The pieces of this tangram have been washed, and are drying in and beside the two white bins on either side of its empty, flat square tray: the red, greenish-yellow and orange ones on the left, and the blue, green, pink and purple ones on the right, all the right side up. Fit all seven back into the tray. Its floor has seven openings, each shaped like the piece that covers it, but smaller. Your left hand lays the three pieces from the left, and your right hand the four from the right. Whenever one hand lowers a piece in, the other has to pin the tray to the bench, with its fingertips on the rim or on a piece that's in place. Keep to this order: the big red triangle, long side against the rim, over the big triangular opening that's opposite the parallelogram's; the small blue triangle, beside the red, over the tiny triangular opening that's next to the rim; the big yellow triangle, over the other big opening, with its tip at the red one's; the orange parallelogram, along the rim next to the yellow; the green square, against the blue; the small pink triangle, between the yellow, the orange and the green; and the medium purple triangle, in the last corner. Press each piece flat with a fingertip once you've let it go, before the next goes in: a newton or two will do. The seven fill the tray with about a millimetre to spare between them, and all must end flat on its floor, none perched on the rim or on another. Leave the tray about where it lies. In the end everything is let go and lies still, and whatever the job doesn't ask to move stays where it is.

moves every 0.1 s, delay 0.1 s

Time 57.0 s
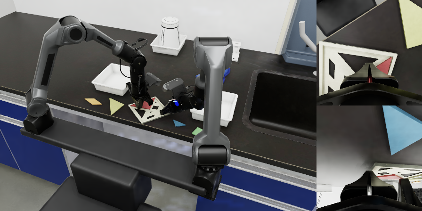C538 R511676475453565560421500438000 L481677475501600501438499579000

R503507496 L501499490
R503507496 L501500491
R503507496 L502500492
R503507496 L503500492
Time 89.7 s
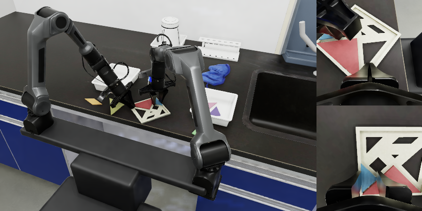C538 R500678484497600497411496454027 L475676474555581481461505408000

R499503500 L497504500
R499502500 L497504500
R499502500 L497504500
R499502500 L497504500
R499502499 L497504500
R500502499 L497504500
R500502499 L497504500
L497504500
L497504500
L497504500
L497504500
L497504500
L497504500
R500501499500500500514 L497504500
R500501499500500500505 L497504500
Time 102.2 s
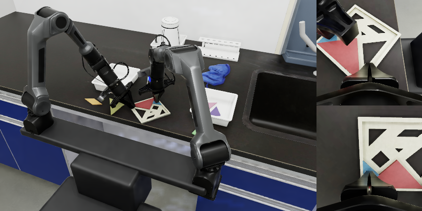C538 R499678486497600506412500453000 L475676474555581481461505408000

R495503505502501502500 L497504500
R495503505502501502500 L497504500
R495503505502501502500 L497504500
R496503505 L497504500
R496503504 L497504500
R497502503 L497504500
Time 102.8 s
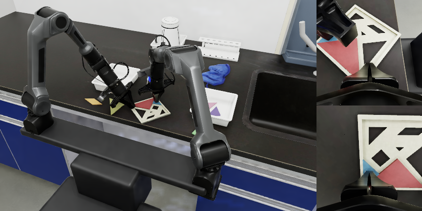C538 R499678487497600507412500453000 L475676474555581481461505408000

R498502502 L497504500
R498502501 L497504500
R499502501 L497504500
R499502501 L497504500
R499502501 L497504500
L497504500
L497504500
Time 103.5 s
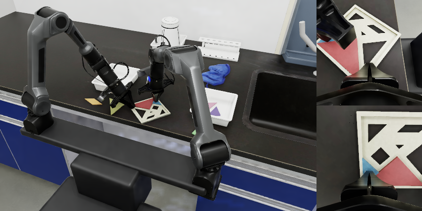C538 R498678488496600508412500453000 L475676474555581481461505408000

R500496503501500500500 L500498500501500500500
R499491506502500501500 L503493500500499499500
R499487505 L503489500
R500483503 L502485500
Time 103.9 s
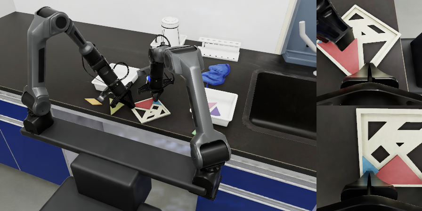C538 R498678489495600508412500453000 L475676474555581481461504408000

R501484502 L502485500
R502486500 L503487500
R503487499 L504489499
R503487499 L504490499
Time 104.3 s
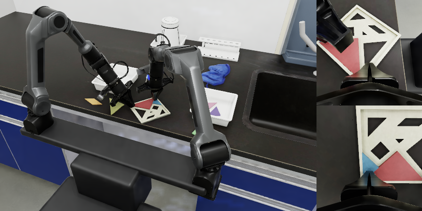C538 R497677490495599509411499454000 L475675474555582481463504407000

R503487499 L504490499
R503487499 L504490498
R502488500 L503492498
R501491501 L502495498
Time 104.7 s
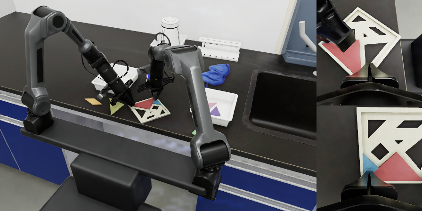C538 R498676489495600508411499454000 L476674475555581482463504407000

R500495501 L502498498
hold
hold
hold
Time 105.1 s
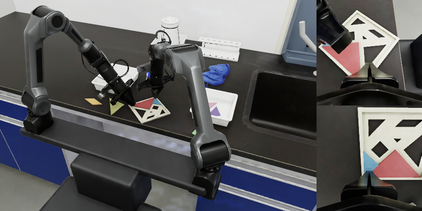C538 R498674489495599509411499454000 L476673474556581481462505408000

hold
R502497498503499499500 L495495501502503501540
R504495497506499497500 L490491501504506502540
R508492495512497495500 L485487502508510503540
R510491494516495493500 L481486504510512504538
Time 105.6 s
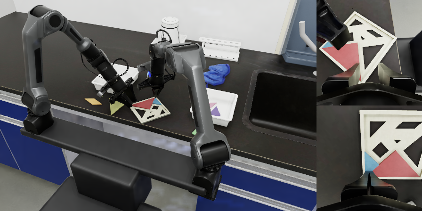C538 R498672489495599511411501454000 L475671474555581481459506409032

R510491494519493493500 L481488506512515505525
R510491496521491494500 L482491507513516506510
R509494497522489495500 L484495508513517507500
R509496498522487497500 L486497509514517507500
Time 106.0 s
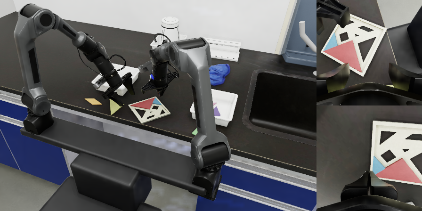C538 R504668486502595530415517450000 L470666474547586482441515420070

R507501498522485500500 L487500510514517508500
R504504498521483503500 L488503510514518509500
R503507496518482507500 L489506510513517510500
R502508495515482511500 L489509511513517511500
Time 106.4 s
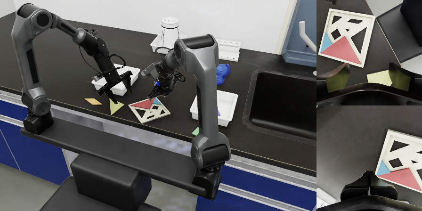C538 R508667484497586550423531443000 L465665476536592484425519437070

R499508492512482515500 L489513511513517512500
R496507490509482519500 L489517512512517512500
R492508487504483522500 L489521512511517513500
R489509485501484523500 L490521512511517513500
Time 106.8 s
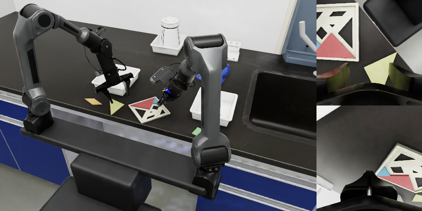C538 R512669482481578559429531437000 L462667477523597489413516453070

R487509487499488518500 L494517510508512509500
R486513487496490518500 L495515509507511508500
R487514487495492518500 L496514509507510507500
R488514487494492518500 L497514508507510507500
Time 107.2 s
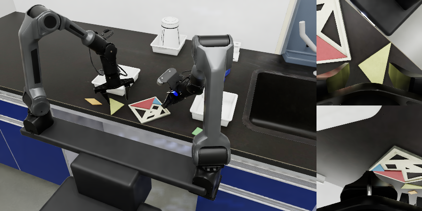C538 R512669480460571557433520428000 L459672479509599494405507468070

R488511489495493515500 L498512508505508505500
R487510490495493516500 L498511508505507504500
R487509491494492519500 L498511508505508504500
R487508492495493518500 L498510507505507503500
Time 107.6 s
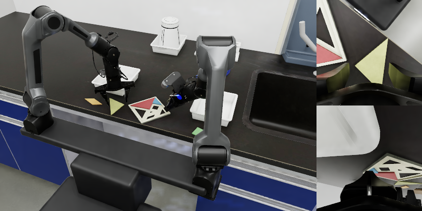C538 R512672477450569553436512424000 L458674479504600496403503475070

R487506492495494517500 L500508507504505502500
R487505492495494516500 L501506506503503501500
R487503494496495514500 L501506505502502500500
R488501494497497511500 L501505505502502500500
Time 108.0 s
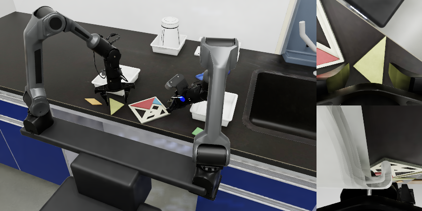C538 R511674476440564547440502420000 L457675480501600498402500479070

R488500494497498510500 L500505505502503500500
R488500495497498509500 L501504505502502500500
R488500495497498509500 L502503505502502499500
R488500495498499509500 L501501503
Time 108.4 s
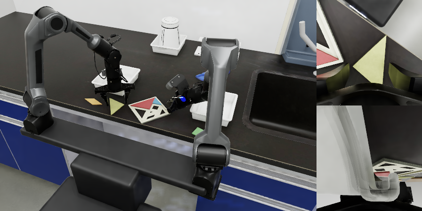C538 R511674476438563546441500419000 L457676480500600499402500480070

R490500496498499507500
R493499497499499505500
R496499498499500503500
R498499499
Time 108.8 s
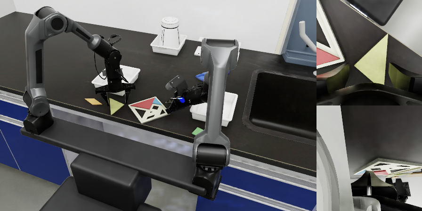C538 R509674475433561544442495419000 L458676481501600500402501481070

hold
hold
hold
L498502499
L497503499
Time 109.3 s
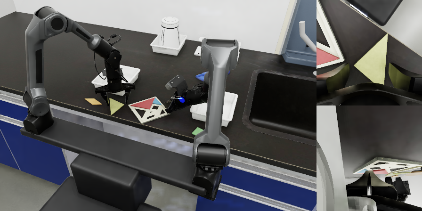C538 R508674475433560544442494419000 L457676481501600500402501481070

L498502499
hold
hold
hold
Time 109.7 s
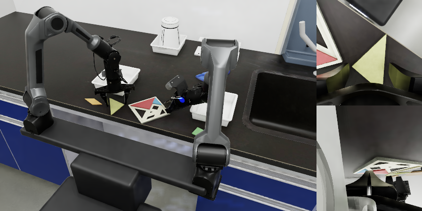C538 R508674475433560544442494419000 L457677481501600500402501481070

L500502500500499500506
L500504500500499500506
L500505500
L500505500
L500505500
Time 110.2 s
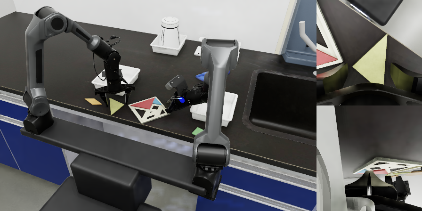C538 R508674475433560544442494419000 L457678481501600500402501481075

L500505500
L500505500
L499505500
L499505499
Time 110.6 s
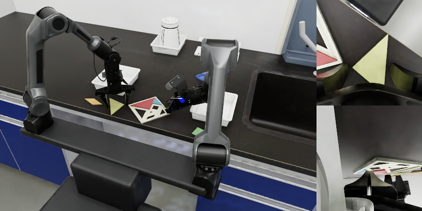C538 R508674475433560544442494419000 L457678481501600500402501481075

L499505499
L500505499
L500505500
L499504499
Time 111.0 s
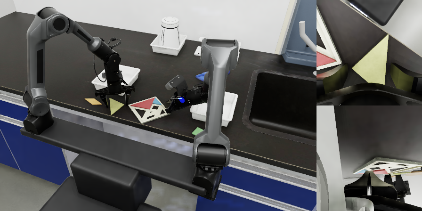C538 R508674475433560544442494419000 L457679481501600500402501481075

L499503499
L499503499
L500502500
L499502500
L499502499
L500502500
L500502500
L500502499
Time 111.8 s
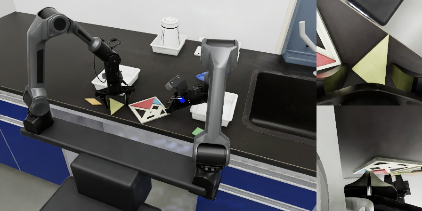C538 R508674475433560544442494419000 L457680481501600500402501480075

L500502500500500501495
L500502500500500501495
L500502499500500500493
L500501499500500500493
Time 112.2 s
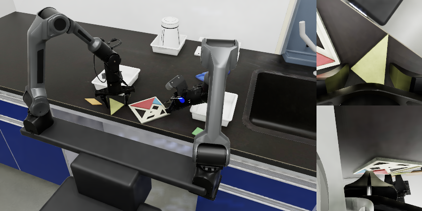C538 R508674475433560544442494419000 L457680481501600500402501480070

L500502499500501500493
L500502499500501500493
L500501499499501500493
L500501498499501500493
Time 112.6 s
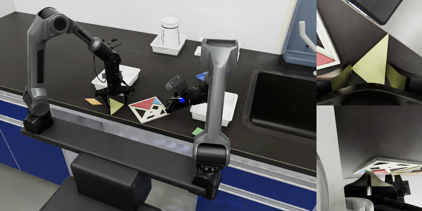C538 R508674475433560544442494419000 L457680481501600500402501480062

L500501498499501500493
L500501499500500500493
L500501499500500500495
L500501498499500500506
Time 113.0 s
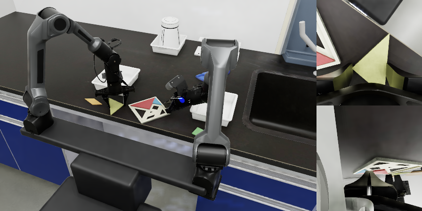C538 R508674475433560544442494419000 L457680481501600500402501480058

L500501498
L499501498
L500501499
L500501499
L500501499
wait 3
R499501501 L502497502500500499500
R499501501 L505493504501500498500
R499502502 L505487504
R498503502 L505482504
R498504502 L509478500501498498500
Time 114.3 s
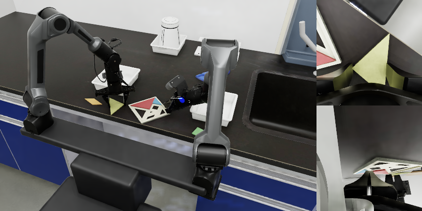C538 R508674475433560544442494419000 L457679482501600501402501480058

R498503502 L513476496502496496500
R499503502 L523473490502493495500
R499502502 L531471485502491495500
R499502502 L539475482501489496500
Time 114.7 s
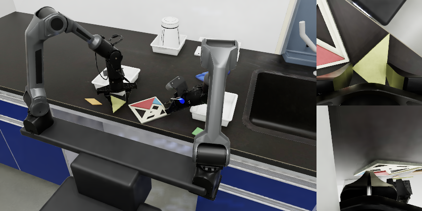C538 R508675475433560544441493420000 L460676481502600501402502478058

R499502502 L541480481499488498500
R499502501 L536485484499488499500
R499502501 L530493486498489501500
R499502501 L525497488498490501500
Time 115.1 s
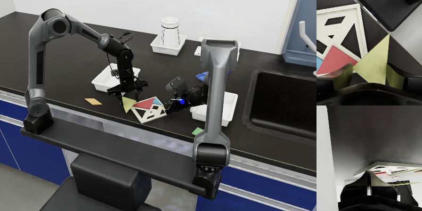C538 R508676475433560544441493420000 L473671475503600502406504465058

R499502501 L521498490499492501500
R499502500 L518497491499493501500
R499502500 L513494494499495500500
R499503500 L511494495500496500500
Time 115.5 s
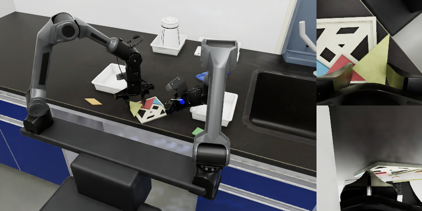C538 R509676475433560544441493420000 L479674472500600501409500458058

R499503500 L509494496500497500500
R499503500 L510495495500497500500
R500504499 L509495496500497500500
R500504499 L509494496500497500500
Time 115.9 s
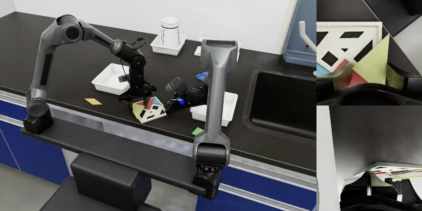C538 R508676475433559544441494419000 L481676471499600500411499454058

R501504499 L507492497
R501505499 L505490498
R501505499 L504489498
R501505499 L504489498
